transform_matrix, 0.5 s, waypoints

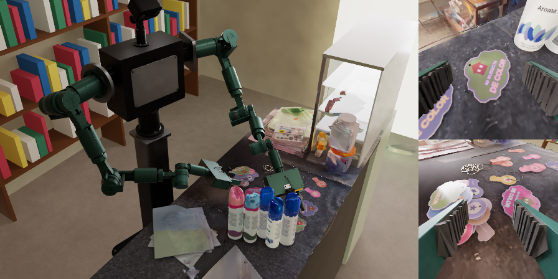R 418 138 64, 26 82 -51, 95 -31 0, 47. L 714 182 50, 72 -27 -64, -36 -93 -2, 80. Base. Camera 1413 -944 1281, -60 56 -56, 68 73 0
right matrix: 0.159 0.952 0.261 0.418 0.488 -0.306 0.817 0.138 0.858 -0.003 -0.513 0.064; gripper: 0.047
left matrix: 0.588 -0.365 0.722 0.714 -0.249 -0.931 -0.268 0.182 0.769 -0.022 -0.638 0.050; gripper: 0.080
base: 0.000 0.000 0.000

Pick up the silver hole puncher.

right matrix: 0.158 0.952 0.262 0.417 0.489 -0.305 0.817 0.136 0.858 -0.001 -0.514 0.069; gripper: 0.048
left matrix: 0.587 -0.366 0.723 0.704 -0.250 -0.930 -0.268 0.186 0.770 -0.023 -0.637 0.060
